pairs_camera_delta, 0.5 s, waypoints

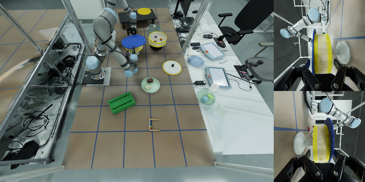R -34 -478 1264, -2 -87 49, -1 -49 -87, 88. L -37 -667 1367, 2 87 -49, 2 49 87, 88. Camera 998, -1 -49 -87

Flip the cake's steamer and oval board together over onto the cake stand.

R: position x=+0 y=-7 z=+4 rotation rx=-0.1 ry=-0.2 rz=+0.3 | L: position x=+0 y=+5 z=-3 rotation rx=-0.1 ry=-0.1 rz=+1.0
